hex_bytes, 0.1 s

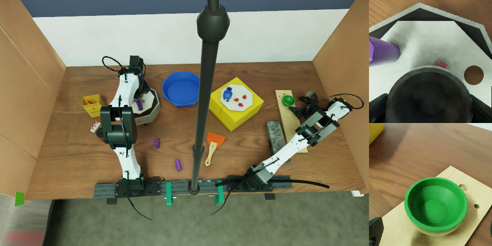R 595 937 617, -61 43 67, 74 1 67, 91. L -240 837 611, -21 93 30, 83 1 56, 66. Camera 992, 0 88 47, 100 0 0

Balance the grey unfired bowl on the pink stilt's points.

80080080080080080012080080380D8008008005A5
